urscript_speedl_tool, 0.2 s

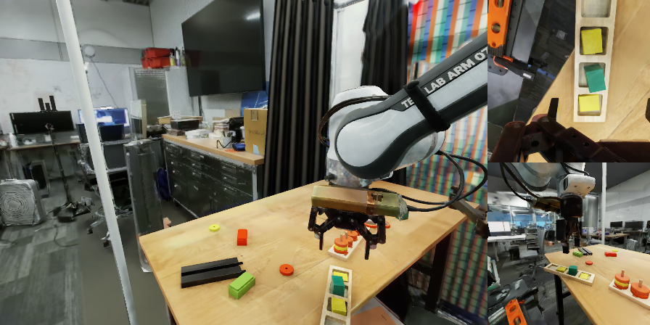R 208 328 469, 1 100 0, -91 0 41, 88. Camera 436, -1 24 97, 100 3 0

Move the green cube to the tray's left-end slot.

speedl(in_tool([0.003, 0.003, 0.010, -0.01, 0.00, -0.15]), a=5)
rq_move(52)
